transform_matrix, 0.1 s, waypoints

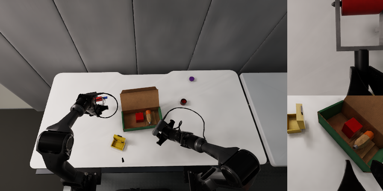R 250 -78 118, 46 52 -73, 82 -55 13, 37. L 346 259 117, 17 0 -99, 18 -98 3, 18. Camera -46 5 1025, 49 -1 -87, 0 -100 1
right matrix: 0.336 0.824 0.456 0.250 0.655 -0.552 0.516 -0.078 0.677 0.126 -0.726 0.118; gripper: 0.037
left matrix: 0.970 0.178 0.166 0.346 0.181 -0.984 -0.003 0.259 0.163 0.033 -0.986 0.117; gripper: 0.018

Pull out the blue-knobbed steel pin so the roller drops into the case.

right matrix: 0.514 0.853 0.092 0.210 0.526 -0.398 0.752 0.002 0.678 -0.338 -0.653 0.108
left matrix: 0.969 0.173 0.174 0.246 0.175 -0.985 0.003 0.239 0.172 0.027 -0.985 0.147; gripper: 0.003
